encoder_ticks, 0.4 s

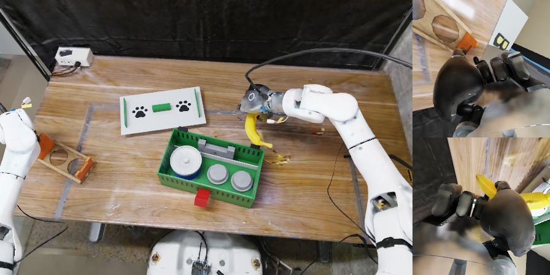R joints 1 -45 -48 -80 -54 49 25, 647 -141 182, 30 -19 -94, -58 -81 -2, 26, tips -27 -144 238, -27 -180 240, -7 -144 142, 13 -146 137, 32 -150 128. L joints 27 57 27 -76 46 43 -55, 555 622 102, -17 -5 -98, 41 91 -11, 27, tips -33 150 231, -33 186 232, -12 153 144, 5 159 133, 24 162 123. Camera 111 -8 1038, 46 2 -89, 5 -100 0
2054,1539,1496,1136,1438,2605,2331,26,-27,-144,238,-27,-180,240,-7,-144,142,13,-146,137,32,-150,128,2352,2692,2358,1179,2566,2538,1417,27,-33,150,231,-33,186,232,-12,153,144,5,159,133,24,162,123

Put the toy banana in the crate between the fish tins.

2052,1524,1488,1088,1404,2701,2249,0,-27,-144,238,-27,-180,240,-7,-144,142,13,-146,137,32,-150,128,2352,2692,2358,1179,2566,2538,1417,30,-33,150,231,-33,185,232,-12,153,144,5,159,133,24,162,123
